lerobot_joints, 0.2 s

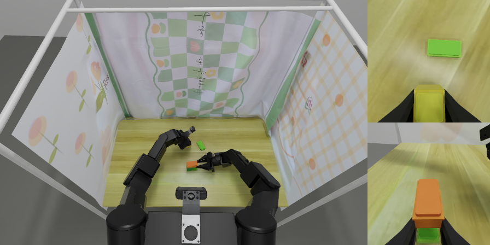R joints -41 23 59 -53 -2 62 -36, 418 -40 52, -10 96 -25, 99 10 0, 28. L joints 43 -8 -36 55 28 -36 -57, 553 16 71, 26 -46 -85, -86 -50 1, 31. Camera -99 4 1249, 56 3 -83, 2 -100 -2
{"right_j1.pos": -40.6, "right_j2.pos": 23.0, "right_j3.pos": 58.8, "right_j4.pos": -52.5, "right_j5.pos": -2.5, "right_j6.pos": 62.1, "right_j7.pos": -36.2, "right_grip.pos": 28, "left_j1.pos": 42.6, "left_j2.pos": -7.5, "left_j3.pos": -36.1, "left_j4.pos": 55.0, "left_j5.pos": 28.4, "left_j6.pos": -36.1, "left_j7.pos": -57.0, "left_grip.pos": 31}

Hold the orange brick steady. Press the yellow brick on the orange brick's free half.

{"right_j1.pos": -40.6, "right_j2.pos": 23.1, "right_j3.pos": 58.8, "right_j4.pos": -52.5, "right_j5.pos": -2.5, "right_j6.pos": 62.1, "right_j7.pos": -36.2, "right_grip.pos": 0, "left_j1.pos": 39.9, "left_j2.pos": -10.1, "left_j3.pos": -35.7, "left_j4.pos": 63.0, "left_j5.pos": 31.4, "left_j6.pos": -38.2, "left_j7.pos": -61.6, "left_grip.pos": 20}
